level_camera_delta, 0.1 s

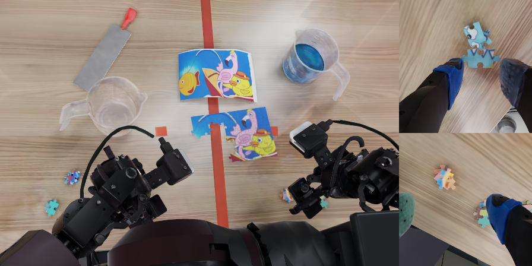R 320 781 187, -13 98 17, 79 0 61, 53. L 37 801 155, 18 98 11, 53 0 -85, 27. Camera 853, 16 93 32, 99 -17 0

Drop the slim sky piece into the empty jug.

R499505498500484500501 L513501513500500500498
